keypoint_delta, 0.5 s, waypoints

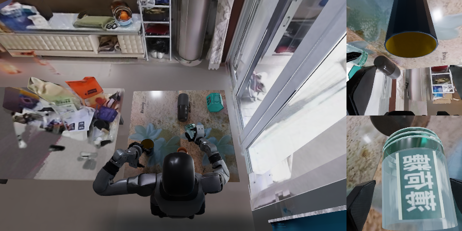R 119 1152 553, -36 57 74, 93 26 25, 81. L -160 1022 408, 22 78 58, -93 0 36, 81. Camera 1182, 0 86 51, 100 0 0

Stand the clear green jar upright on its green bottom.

R500502500550515514449485488 L500501499497499504505499500
